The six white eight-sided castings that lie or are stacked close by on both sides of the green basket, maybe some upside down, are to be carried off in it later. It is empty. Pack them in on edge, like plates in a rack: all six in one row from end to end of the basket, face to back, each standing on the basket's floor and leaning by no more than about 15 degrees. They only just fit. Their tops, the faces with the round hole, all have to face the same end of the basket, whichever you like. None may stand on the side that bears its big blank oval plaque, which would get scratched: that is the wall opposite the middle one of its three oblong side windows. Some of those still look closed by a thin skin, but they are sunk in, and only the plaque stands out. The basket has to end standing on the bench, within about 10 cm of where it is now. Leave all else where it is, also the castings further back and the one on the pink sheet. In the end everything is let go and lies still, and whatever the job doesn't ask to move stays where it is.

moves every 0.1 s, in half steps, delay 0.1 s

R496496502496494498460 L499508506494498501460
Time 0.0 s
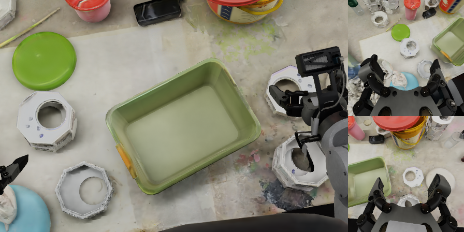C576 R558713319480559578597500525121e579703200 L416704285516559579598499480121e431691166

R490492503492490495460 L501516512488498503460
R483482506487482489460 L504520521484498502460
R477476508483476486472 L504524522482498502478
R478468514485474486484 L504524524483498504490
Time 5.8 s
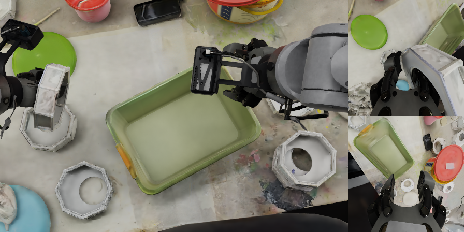C576 R522690314455585528510474596063e616634258 L441713316541585532588472461022e394672220

R484502482508486503500 L549484513503512488490e504492521
R484502482508486505500 L549486513503510488490e502490522
R478500482512484505500 L555486514503514486490
R474502477512482505500 L573482513504518482490
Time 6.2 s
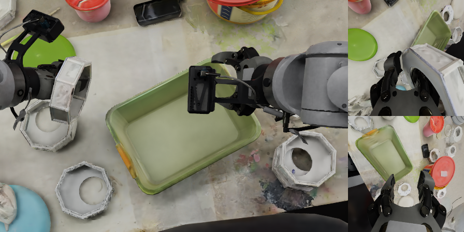C576 R518689311449581530500465594063e617635257 L452710318552580530580465452022e396672225

R482502484508486505500 L551486511503512488490
R483502484508486505500 L551486513503512488490
R478500482512482505500 L563484514506516484490
R474502475512480505500 L575482516506518482490e524496537
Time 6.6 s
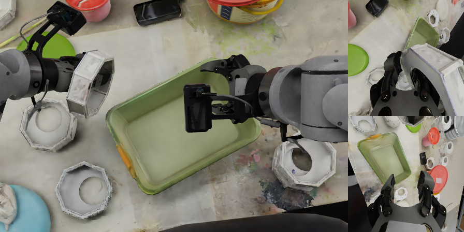C576 R512689308441575530489456589063e618637256 L466707321564572525569458441022e401673231

R482504482508488503500 L553486511503512488490e513490527
R483502484508488503500 L549488511503512490490
R480500482510484505500 L555486514503514486490
R480502482508486505500e502518496 L557484512503512486490
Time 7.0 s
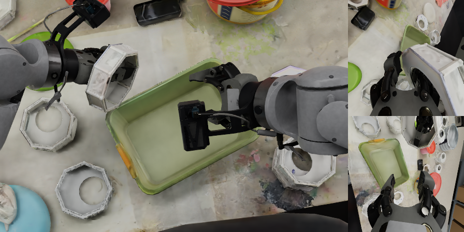C576 R508688305436571529482449584063e618638255 L477705323573565519559454434022e406673236

R485504484506488503500e500518498 L545486511503508490490
R485502486506490505500 L535488508501508492490
R489500491504492502500 L529490507501508492490
R493500493504494502500 L523492506503506494490
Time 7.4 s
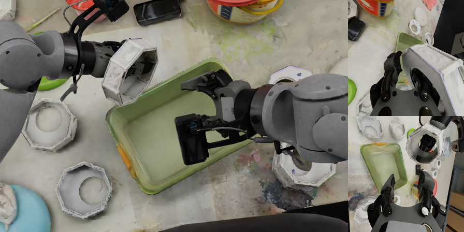C576 R505689303433569527477445580063e618640255 L484703325578561515552451430022e411673240

R493500493504496502500 L520494504502504496490e503490510
R495502493502496502500 L518494504500504496490e499490510
R495502493 L512496503
R496504496500496500500 L514496503502502496490
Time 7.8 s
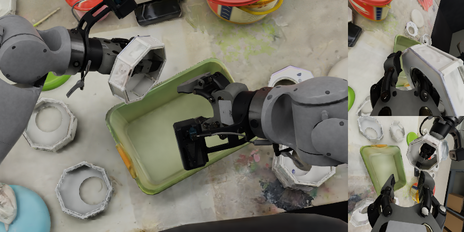C576 R504688303431567527476443578063e619641255 L487702325579559514549450428022e412672243

R496502496502496500500 L516494504502504496490
R494502495 L514496503500504496490
R496502496 L510496503
R498504496533466487500 L504498500
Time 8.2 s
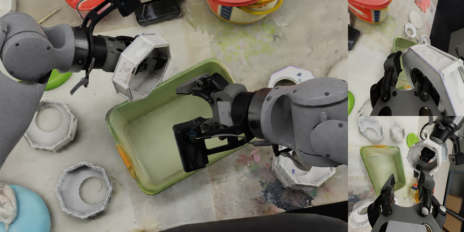C576 R503688302430566527475442577063e618641255 L489702326581557513547450427022e413672244

R498504496567436473500 L502496500
R502504496574428467500 L502496500
R500502496573428469500
R502502498542458482500
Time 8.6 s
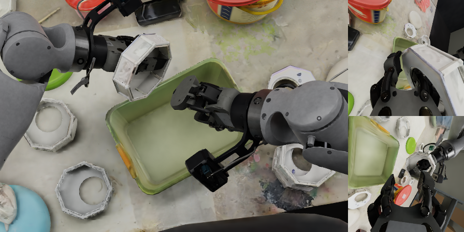C576 R502687303430566527436425517063e619639255 L489702326581557512546450427022e413671244

R502504498511488493500 Le492494501
Le492494501
hold
hold
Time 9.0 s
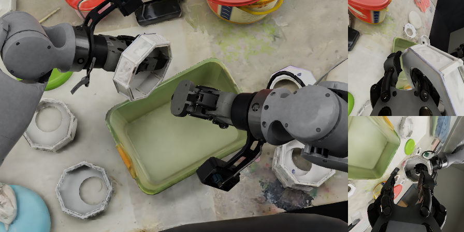C576 R502687302430567527433426509063e619637255 L490701326581557512546450427022e413671244

hold
hold
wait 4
R494500499505502494500 L498502498496496504490
R488502501509504491500 L496502498491492509490
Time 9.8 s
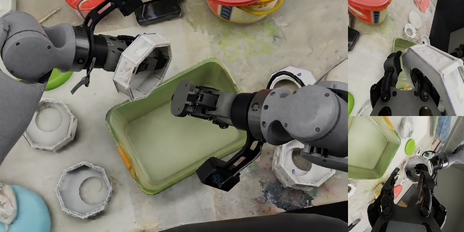C576 R502688303433568529431428510063e617637256 L490701326581558513548449428022e412670244

R479500494513502487500 L491504493484486517490
R479500494514502485500 L489506493480482520490
R475498491514502485500 L489506493480482522490
R475500493516502485500 L489506493480482522490
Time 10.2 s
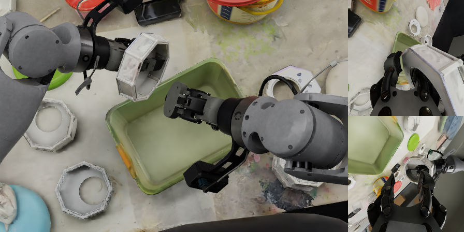C576 R499688303442572538424435506063e612636261 L488703325570570513563447443022e411668245

R473500491516502485500e456474534 L489502491480482522490e490472517
R475502491514504485500e450466535 L487504491480482522490e492466519
R477498494516502483500 L485504492480484522490
R477500494514502483500 L487504493478482522490
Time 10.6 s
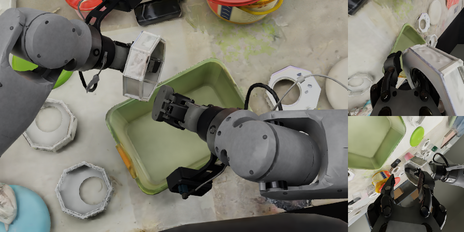C576 R496688303450573547418442503063e604633267 L485704323558581511577450459022e410664248

R475502491514502485500 L488504495478482522490
R475502493514502485500e435456530 L491504493480482522490e507456529
R475504493514502483500e427442527 L489504493480482522490e507450531
R478498500518504482500 L482504494479482524490
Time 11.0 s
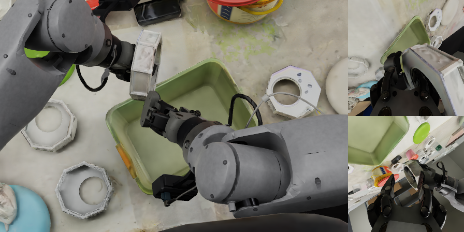C576 R492689302461574555412452501063e593629273 L483705322544590504588458479022e412658253

R476500496516504483500 L484506494477480524490
R477502494514502485500e424458512 L490504495478482522490
R482502496509500491500e445450503 L494502497487490513490e512460521
R486498501509500491500 L494502499491492511490e506458519
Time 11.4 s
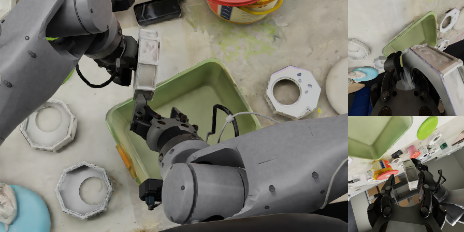C576 R487689301471571564407463499063e578621276 L482706321530595494595470497022e417651258

R488500501509502491500 L484504498488488515490
R486500497509502491500e442464496 L490502497486488515490
R490500497507502493500e455456491 L496502498491494509490
R490496501509500491500 L496500500493496507490e511470511
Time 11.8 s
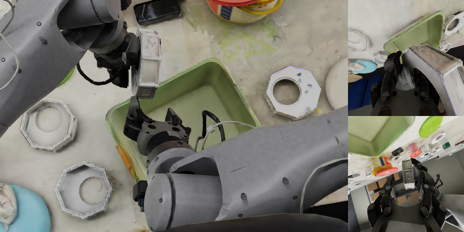C576 R485689301477569568405468500063e568615275 L479706320522597488597479506022e419644261

R488500501509502491500 L494502497491492509490e511464513
R488502499507502493500e455470489 L492500501495494510490
R492502497e471472489 L496502502
R498496500
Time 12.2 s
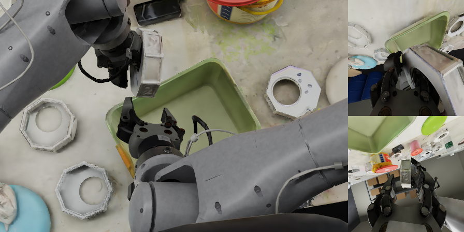C576 R484689301481567572404473500063e562611274 L478707320518597485598483511022e421641263

hold
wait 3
R501502514
R501504528
R504506537502500500500
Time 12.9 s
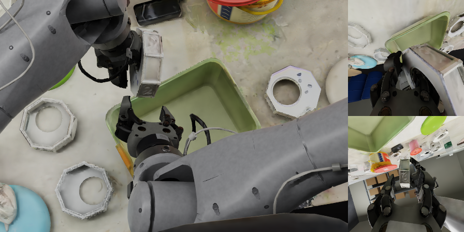C576 R483689303480567572404473499063e561609274 L478707320518597485598483511022e421641263

R505508533e502490496
R507508527e500486496
R504500522
R502502516
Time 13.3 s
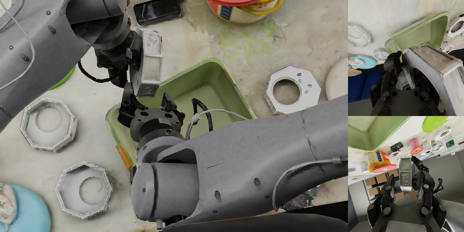C576 R484690308480567572404473498063e562609274 L478707320518597485598483511022e421641263

R503502514
R505502515
R503504514
R502504516e496488496
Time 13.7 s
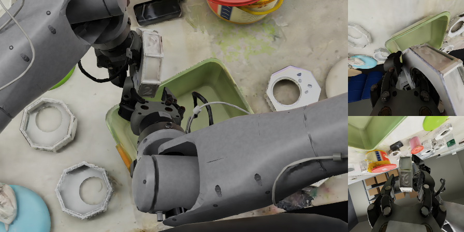C576 R484690311480566572404473498063e562608274 L478707320518597485598483511022e421641263

R503504512e494486495
R501498506502498498460
R500500502500498500460
R502500500500500500460
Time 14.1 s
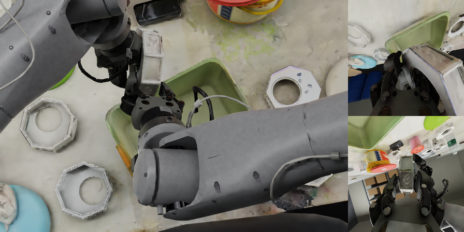C576 R485691313480566572404473498038e562607273 L478707320518597485598484511022e421641263

R500500500500500500463
R500500500500500500463
R500498500500500500463
hold
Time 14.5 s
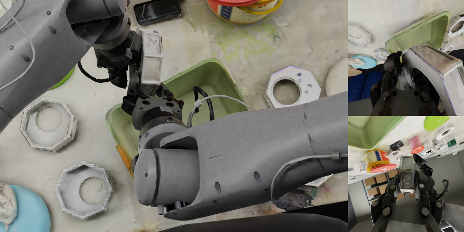C576 R485691312480567572404473498038e562607273 L478707320518597485598483511022e422641263

hold
hold
hold
L500498500500500500514
L500498500500500500506
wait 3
